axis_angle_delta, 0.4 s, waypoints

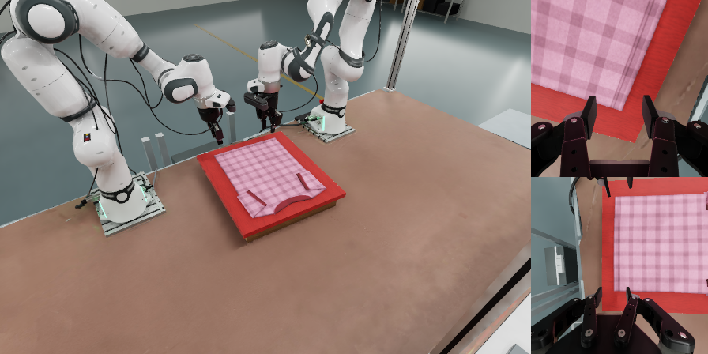R -32 -108 168, -3 17 -98, 99 -12 -5, 53. L 2 124 155, 3 -4 -100, -98 -20 -2, 49. Camera 962 -546 878, -63 43 -65, 56 83 0

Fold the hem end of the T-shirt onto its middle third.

right position: -0.6 0.9 -0.9; rotation: -0.76 0.62 0.19 1.6; gripper: 5.3
left position: -1.2 1.0 0.5; rotation: -0.77 0.52 -0.36 2.8; gripper: 4.9
